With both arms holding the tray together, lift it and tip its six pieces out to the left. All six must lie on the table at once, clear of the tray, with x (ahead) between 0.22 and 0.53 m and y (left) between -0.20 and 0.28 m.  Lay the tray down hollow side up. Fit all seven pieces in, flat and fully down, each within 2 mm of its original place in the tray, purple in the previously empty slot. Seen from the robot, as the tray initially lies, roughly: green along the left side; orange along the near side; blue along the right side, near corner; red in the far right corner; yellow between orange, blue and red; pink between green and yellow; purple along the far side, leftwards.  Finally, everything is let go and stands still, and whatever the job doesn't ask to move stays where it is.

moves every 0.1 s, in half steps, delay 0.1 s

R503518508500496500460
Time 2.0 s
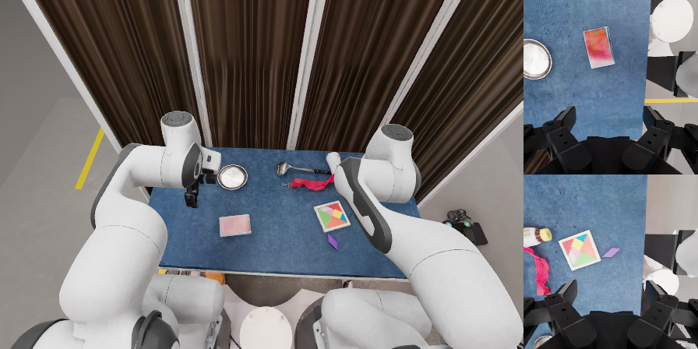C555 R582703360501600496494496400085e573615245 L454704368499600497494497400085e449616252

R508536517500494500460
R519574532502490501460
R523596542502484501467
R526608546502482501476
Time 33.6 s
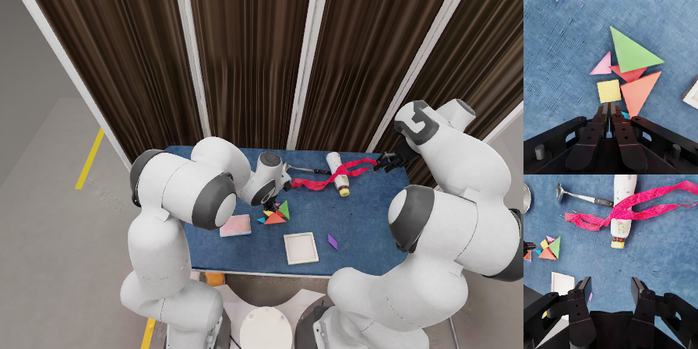C555 R617713402465594502592533521050e588612300 L513766388500600500562500422001e466619324

L506538502500494500499
L498520506
L498514504
L501506503
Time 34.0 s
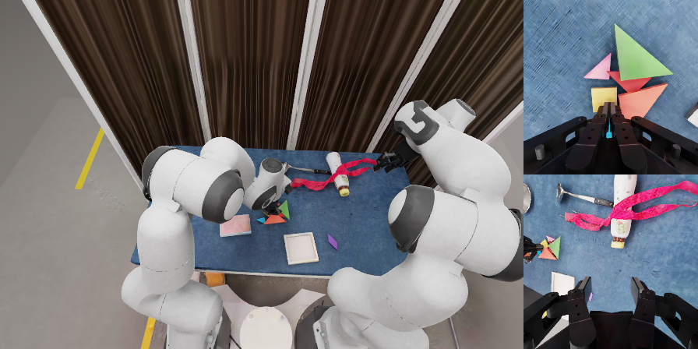C555 R617713402465594502592533521050e588612300 L515772387500600499568499427001e469622329

L501504503
L506502496
L511502489
L524502475
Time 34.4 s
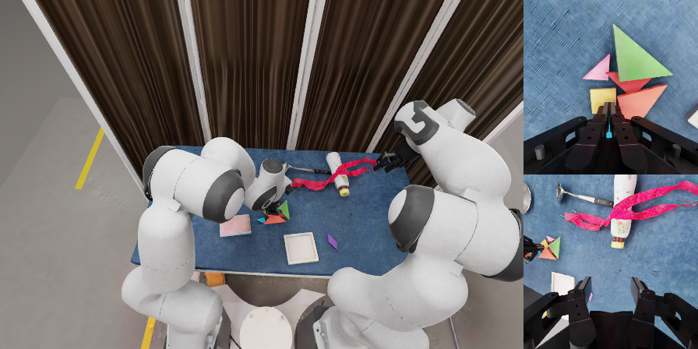C555 R617713402465594502592533521050e588612300 L515773387500600500568500427001e470623329

L529502467
L529500467
L522498474
L512496497
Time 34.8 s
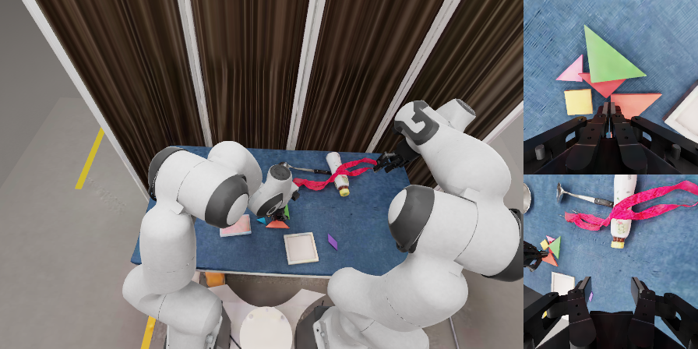C555 R617713402465594502592533521050e588612300 L522773381500600499568500426001e472623327

L510494513
L510496524
L510500522
L514504517
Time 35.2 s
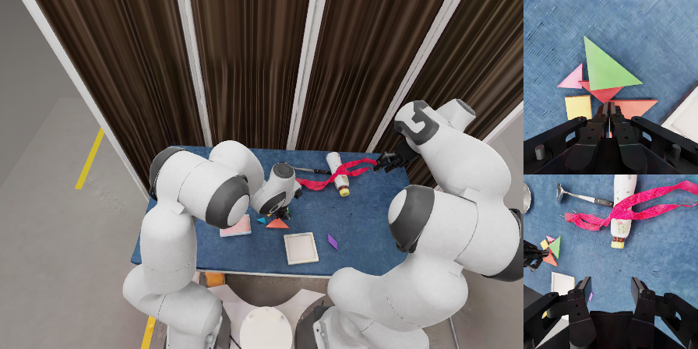C555 R617713402465594502592533521050e588612300 L524772382500600500568500427001e473623327

L515502515
L522502520
L527502524
L526502522
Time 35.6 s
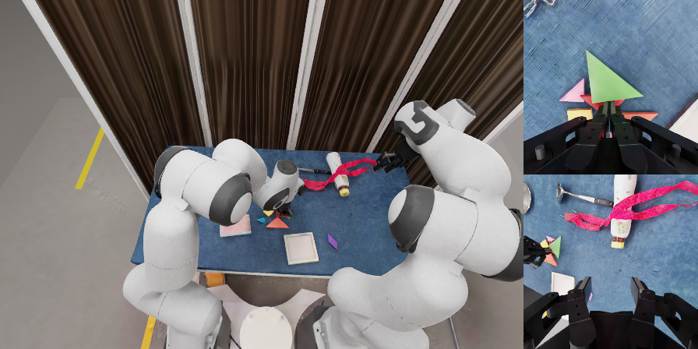C555 R617713402465594502592533521050e588612300 L528772387500600500568500426001e474625330

L519502517
L506490511499504502499
L498480510499510502499
L488480519500530500499
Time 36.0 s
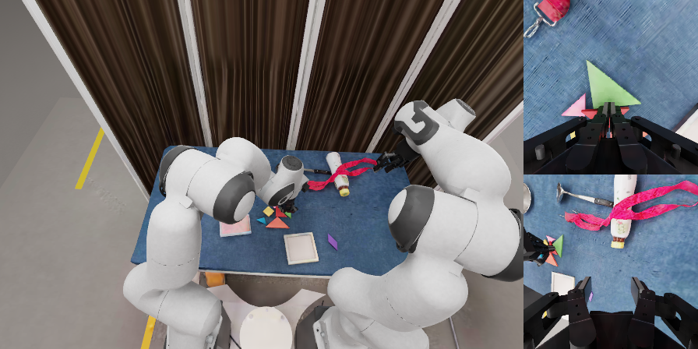C555 R617713402465594502592533521050e588612300 L531771390500600500566500425001e475626332

L479488528500548500499
L474500535500554500499
L478502536500554500499
L486506529500546500499
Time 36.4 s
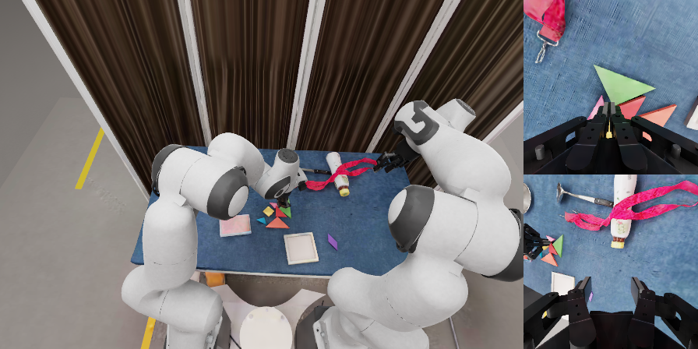C555 R617713402465594502592533521050e588612300 L527769396500600500536500407001e472626333

L485510526500540500499
L492516514498524499499
L497520507498508499499
L502516501
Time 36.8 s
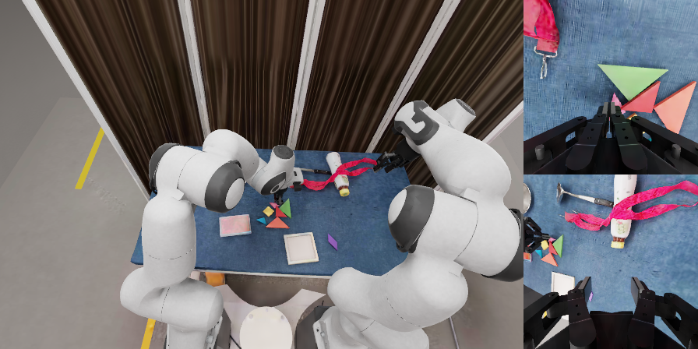C555 R617713402465594502592533521050e588612300 L524771400500600500513500401001e469628337

L504512502
L501506503
hold
L500502496
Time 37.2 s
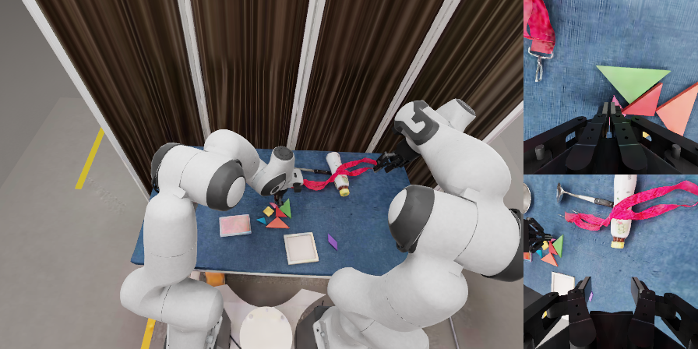C555 R617713402465594502592533521050e588612300 L524773400500600499512499401001e470629338

L499500491
L500500478
L501498472
L501498472
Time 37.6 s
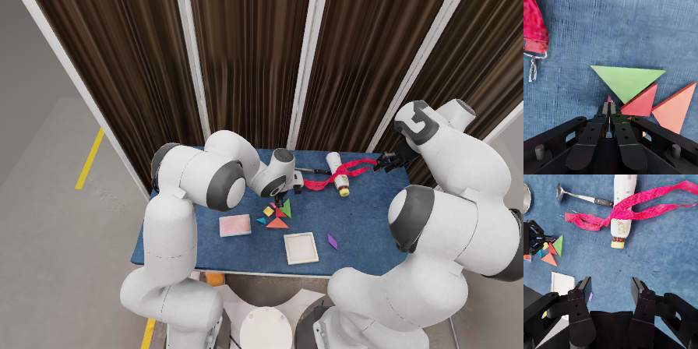C555 R617713402465594502592533521050e588612300 L525773398500600499512499401001e470629337

L501500477
L498482488
L498462495
L470442498500508500499
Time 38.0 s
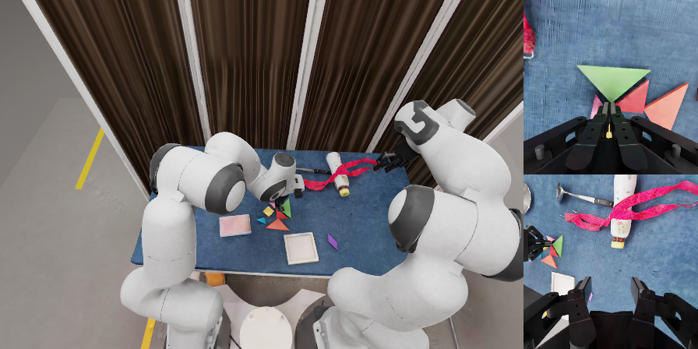C555 R617713402465594502592533521050e588612300 L525773394500600500512500401001e470627335

L442440493500516500499
L413464489498522499499
L407484489498526499499
L420496490498522499499
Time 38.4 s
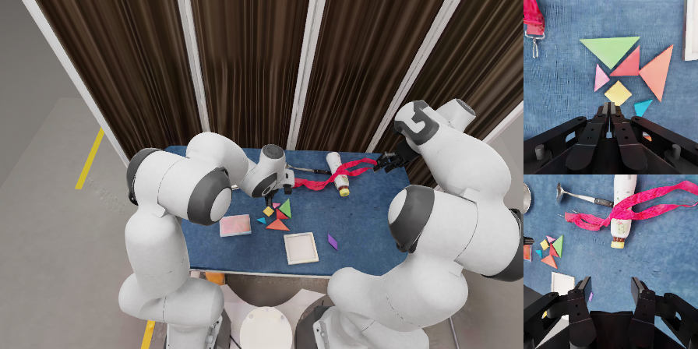C555 R617713402465594502592533521050e588612300 L512761393499600500499500400001e463619325

L433492493501518498499
L457492493501512498499
L472496495501508498499
L491500496
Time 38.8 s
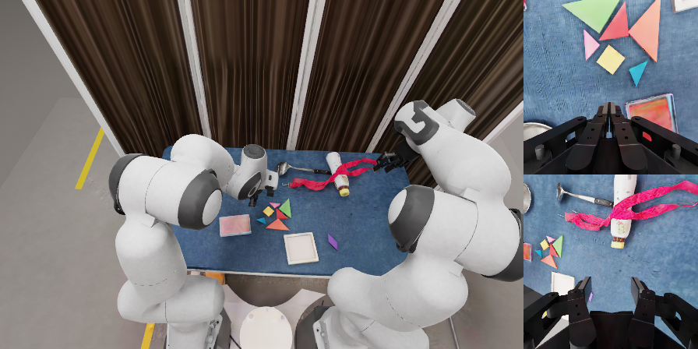C555 R617713402465594502592533521050e588612300 L499760392500600500487500401001e459616321

hold
hold
hold
hold
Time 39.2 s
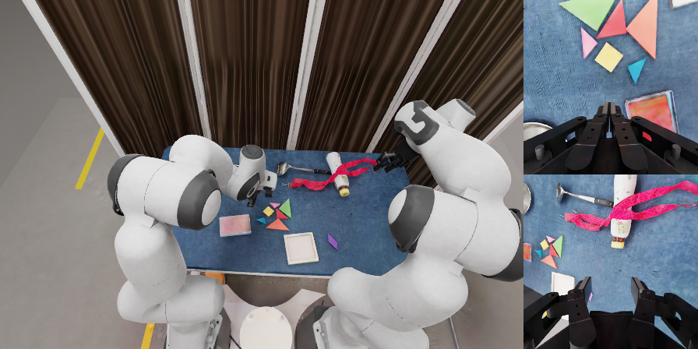C555 R617713402465594502592533521050e588612300 L498760392500600500486500401001e459616320

hold
L511502489500494500499
L526502479500486500499
L555506458500474500540
L573506446500464500540
L580510440500462500540
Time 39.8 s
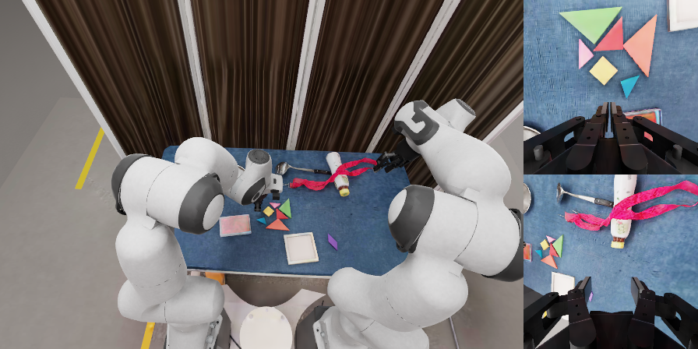C555 R617713402465594502592533521050e588612300 L504761388500600500497500400004e460616319

L577512442500462500536
L558530455500470500528
L545546467502478501519
L519548491502488501511
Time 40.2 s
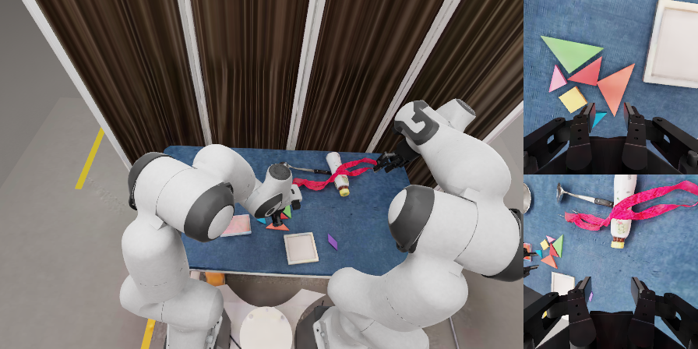C555 R617713402465594502592533521050e588612300 L521765374500600499526499403042e466617319

L506536502
L499514508
L499506502
L503500499
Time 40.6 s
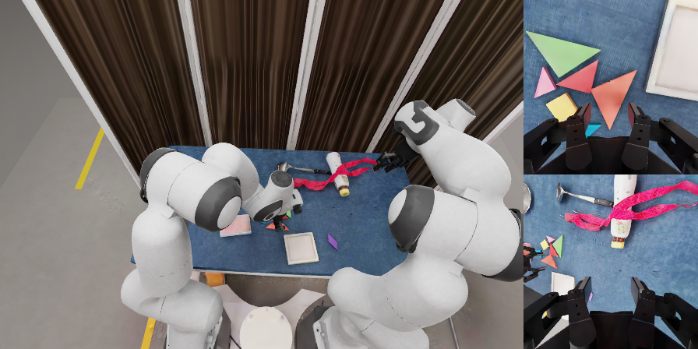C555 R617713402465594502592533521050e588612300 L522771374500600500529500404048e469620325

hold
hold
hold
L499510502
L501518503
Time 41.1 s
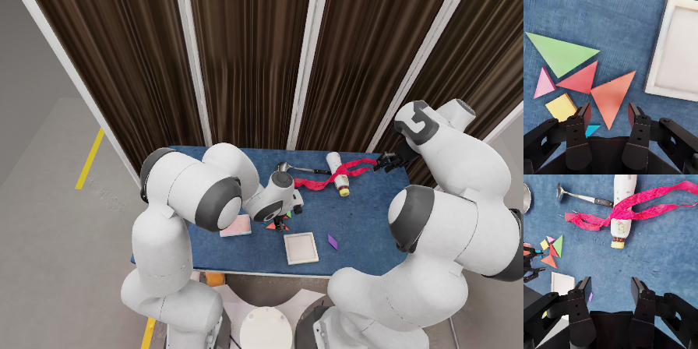C555 R617713402465594502592533521050e588612300 L522771374500600500529500404048e469620325

L501522503
L503520503
L501512503
L502510501
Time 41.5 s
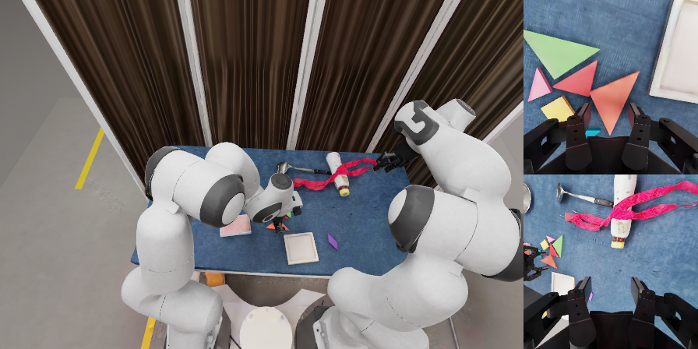C555 R617713402465594502592533521050e588612300 L522775374500600500529500404048e471622327

L502508501
L502508501
L502508501
L502508501
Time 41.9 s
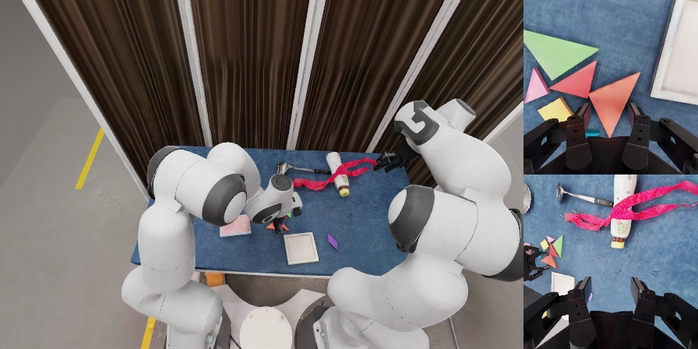C555 R617713402465594502592533521050e588612300 L522776374500600500529500404048e471623328

L502506501
L502506501
L501506503
L501506503
L501506503
L501506503
L501506503
L501506503
L501506503
L501506503
L501506503
L501506503
L501506503
L501498503
L500490500
L500490500
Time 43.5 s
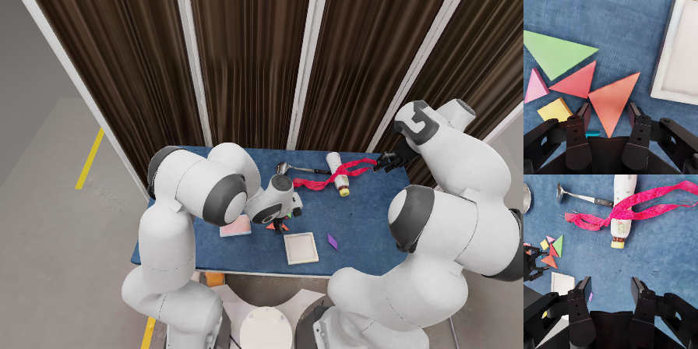C555 R617713402465594502592533521050e588612300 L522776374500600500529500404048e471623328

L499494497
L501500498498500499460
L500502500498500499460
L500502500498500499460
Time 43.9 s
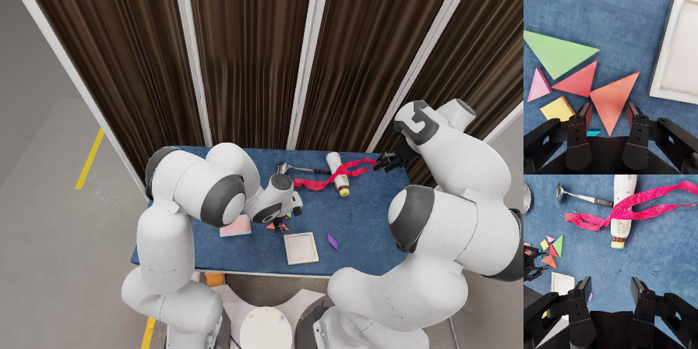C555 R617713402465594502592533521050e588612300 L522775374500600500529500404042e471622328

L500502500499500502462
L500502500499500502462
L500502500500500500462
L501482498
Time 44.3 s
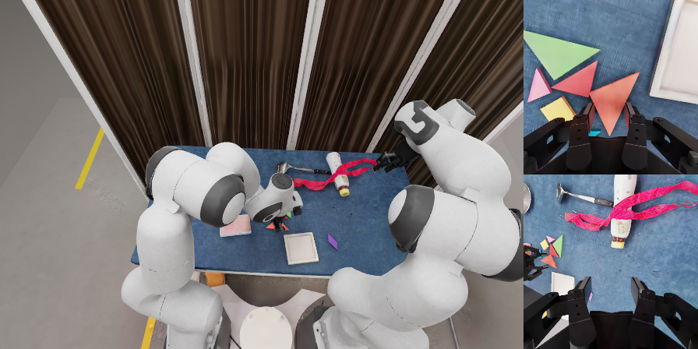C555 R617713402465594502592533521050e588612300 L522775374500600500529500404038e470622327

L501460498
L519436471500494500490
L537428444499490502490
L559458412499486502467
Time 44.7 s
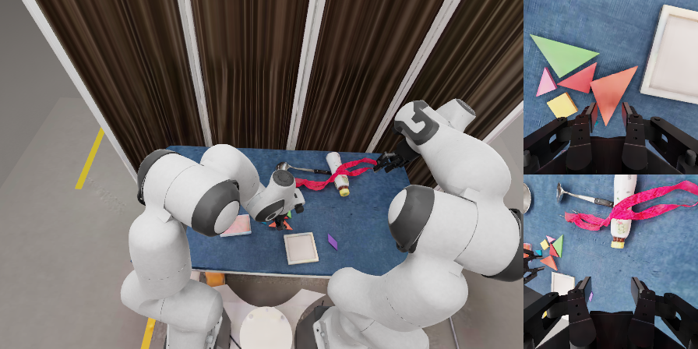C555 R617713402465594502592533521050e588612300 L524767371500600500532500405029e469618321

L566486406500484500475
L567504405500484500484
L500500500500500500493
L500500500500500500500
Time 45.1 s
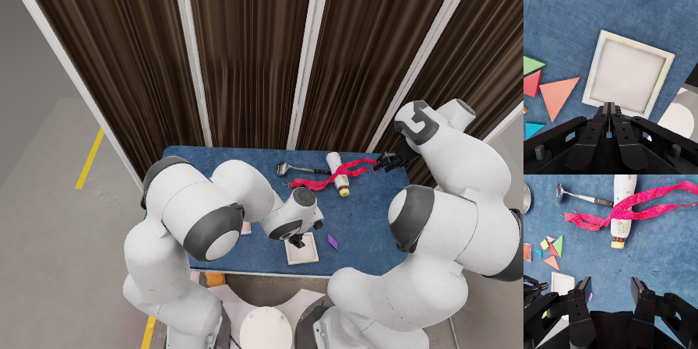C555 R617713402465594502592533521050e588612300 L537764352500600499540499408001e472615312

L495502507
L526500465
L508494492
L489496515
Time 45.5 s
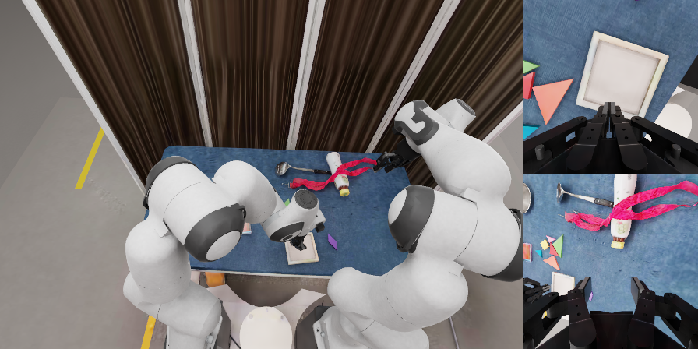C555 R617713402465594502592533521050e588612300 L538764351500600498541499409001e473616313

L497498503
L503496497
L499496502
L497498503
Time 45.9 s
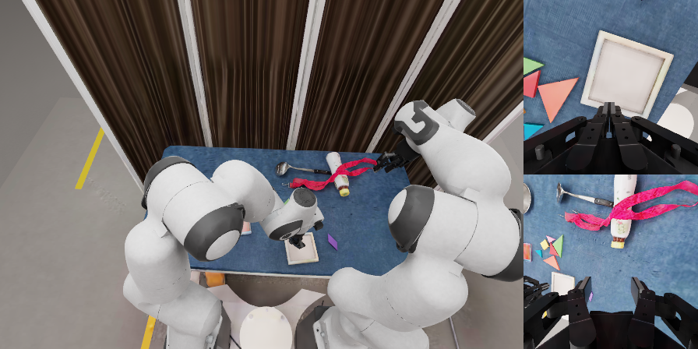C555 R617713402465594502592533521050e588612300 L537764353500600499541499409001e472615313

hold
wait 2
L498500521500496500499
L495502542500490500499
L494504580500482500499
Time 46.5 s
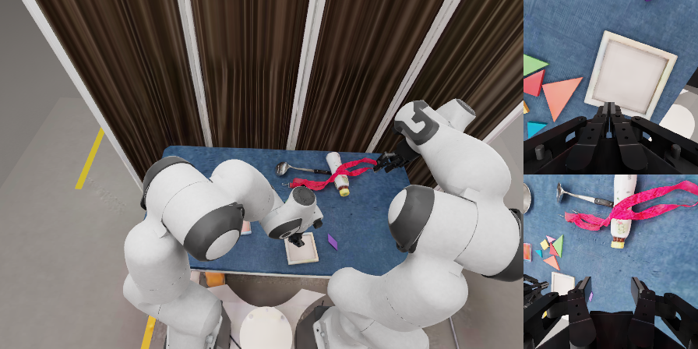C555 R617713402465594502592533521050e588612300 L536763355500600499543499410001e472616314

L494508602500478500499
L491508618502476501499
L491508618502474501499
L495506615502474501499
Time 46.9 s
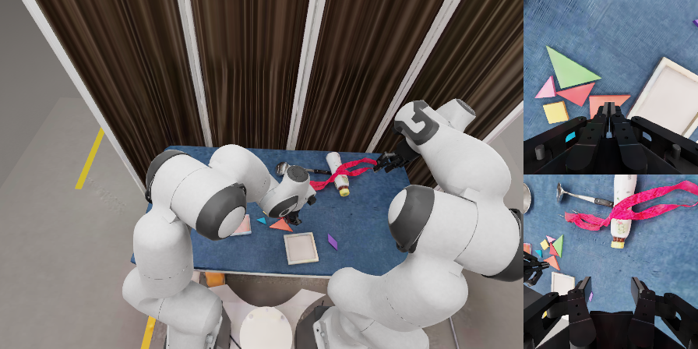C555 R617713402465594502592533521050e588612300 L534764377501600500559500419001e472620323

L495506615499474502499
L493520597499480502499
L498534577500484500499
L502542536500492500499
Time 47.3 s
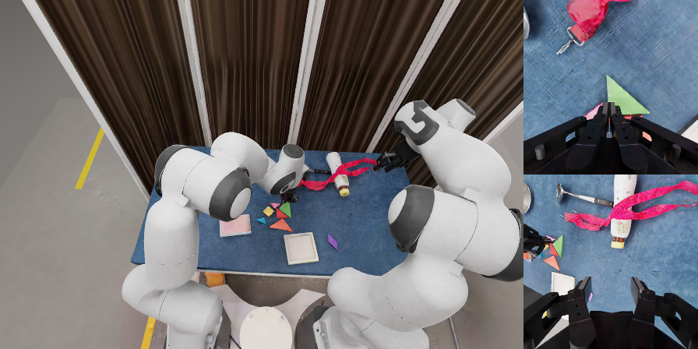C555 R617713402465594502592533521050e588612300 L532767399500600500572500430001e474627333

L503536514
L504522500
L501514503
L500508504
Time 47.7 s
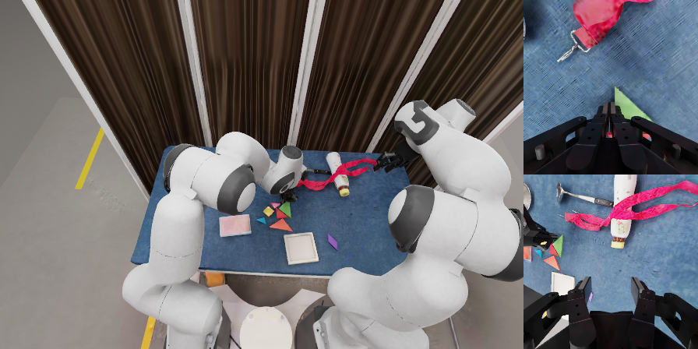C555 R617713402465594502592533521050e588612300 L532773402500600500573500432001e476631338

L501504503
L509502499
L512502497
L524502495
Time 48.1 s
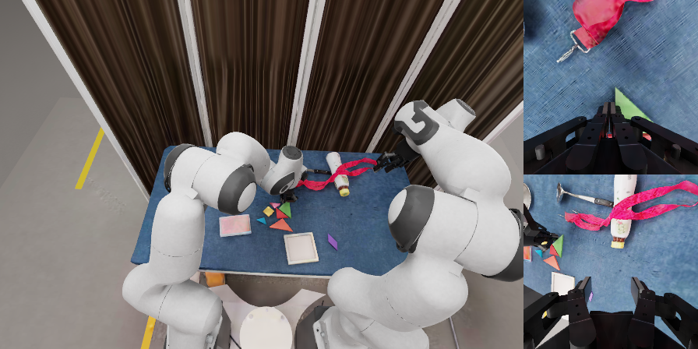C555 R617713402465594502592533521050e588612300 L532774402500600500573500432001e476632338

L533502494
L538504492
L539504490
L532504492
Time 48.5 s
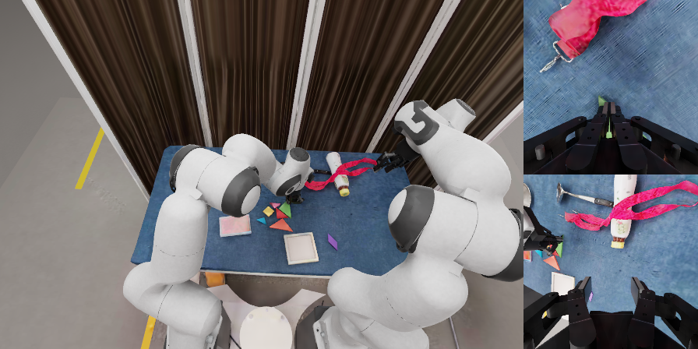C555 R617713402465594502592533521050e588612300 L539774400500600500573500432001e479633338

L526502496
L508490497500494500499
L494478498500492500499
L489480480500472500540
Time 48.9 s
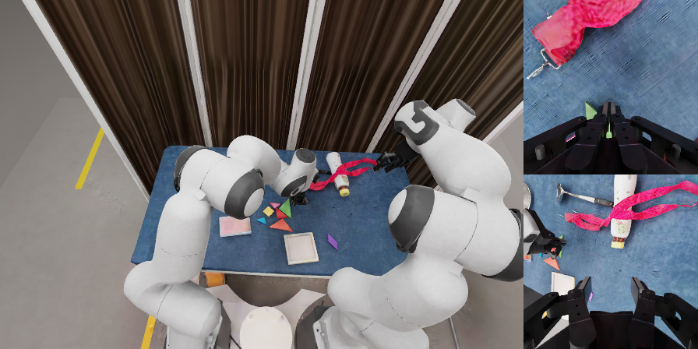C555 R617713402465594502592533521050e588612300 L543772399500600500575500433001e481633337

L492488462500454500540
L498502458500456500540
L501504468503460499540
L496504483502472501534
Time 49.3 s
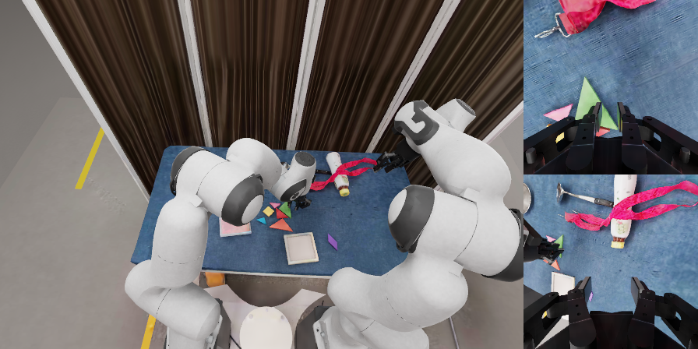C555 R617713402465594502592533521050e588612300 L542770393500600500589500455021e480629332

L497502486500484500526
L501500494500492500518
L500500500500498500509
hold
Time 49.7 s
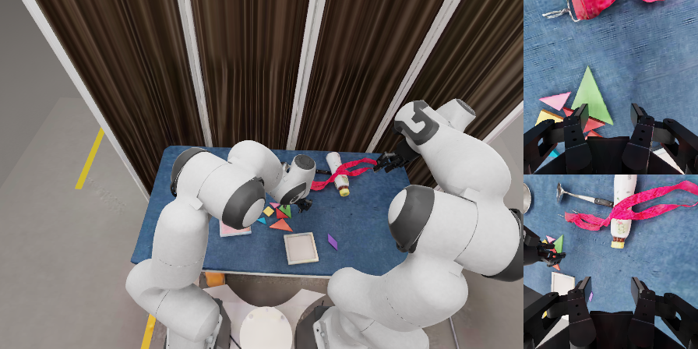C555 R617713402465594502592533521050e588612300 L541770390500600500595500469055e481628331

hold
hold
L495502507500506500460
L490500513500512500460
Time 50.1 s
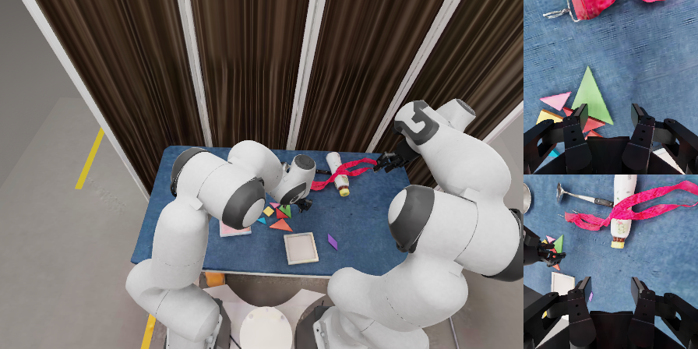C555 R617713402465594502592533521050e588612300 L541770390500600500595500468054e481628331

L477500529500524500460
L471498538500534500460
L469500541498536499466
L470500539498536499475
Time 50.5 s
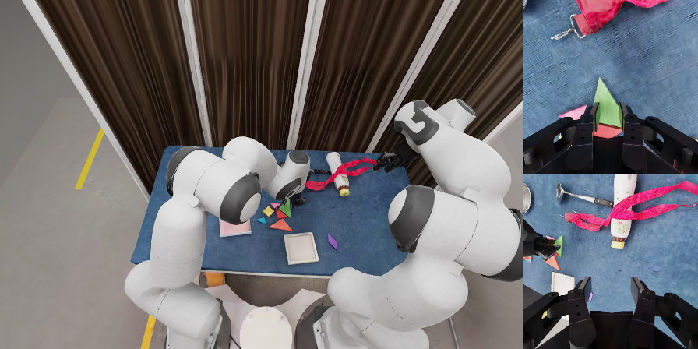C555 R617713402465594502592533521050e588612300 L537770396500600501588501453026e479628333

L478508532498530499484
L481516524500524500492
L493522510500512500500
L500520504
